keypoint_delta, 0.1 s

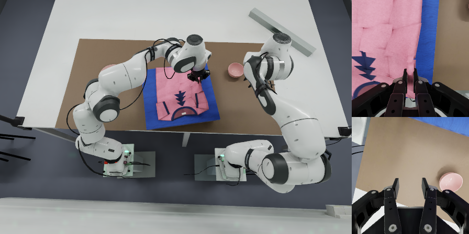R 411 878 515, 0 100 0, -40 0 92, 47. L 139 932 556, 18 98 -1, 98 -18 11, 12. Camera 1179, 0 94 33, 100 0 0

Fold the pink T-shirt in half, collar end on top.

R500500500498500504502500496 L427471483512495506536495509
